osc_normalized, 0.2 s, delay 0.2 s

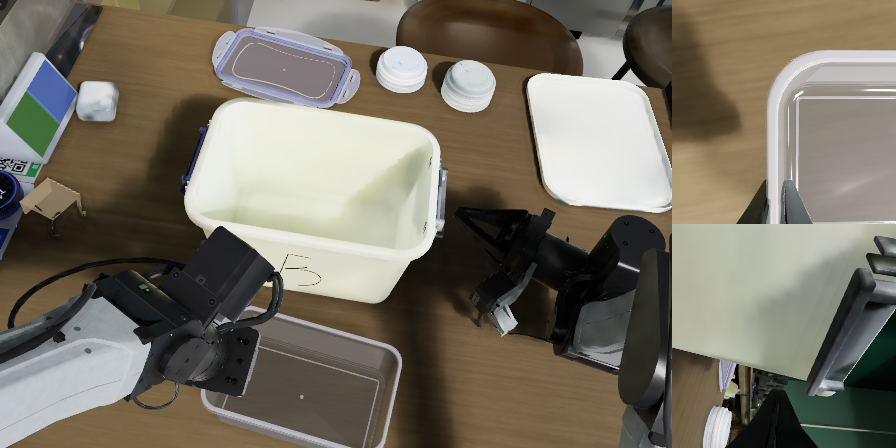R 473 -150 101, 39 92 0, -14 6 99, 0. L 265 107 56, 33 -6 -94, -11 -99 3, 6. Camera 2 -3 719, 57 1 -82, 14 -99 8

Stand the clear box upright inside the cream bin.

[0.000, 0.000, 0.000, 0.000, 0.000, 0.000, 1.00, 0.034, 0.013, 0.338, -0.111, 0.015, -0.001, 1.00]
